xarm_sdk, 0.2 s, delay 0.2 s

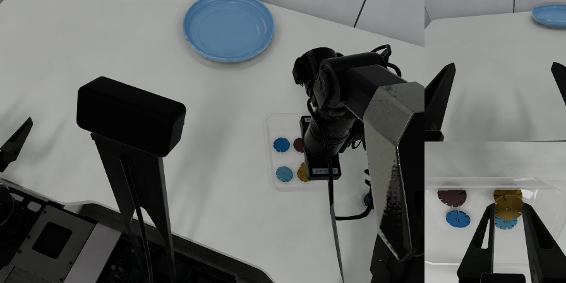R 262 -169 35, 0 1 -100, -92 -40 -1, 28. L 123 325 116, 100 -3 -3, -3 -100 -6, 97. Camera -92 -132 690, 45 18 -87, 37 -93 0
right.set_servo_cartesian([262.4, -169.5, 35.2, -179.6, 0.5, -66.7])
right.set_gripper_position(249)
left.set_servo_cartesian([123.0, 325.0, 115.8, -116.8, -86.1, -65.0])
left.set_gripper_position(850)

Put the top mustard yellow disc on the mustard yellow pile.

right.set_servo_cartesian([262.2, -169.3, 24.0, -179.7, -0.1, -66.8])
right.set_gripper_position(233)
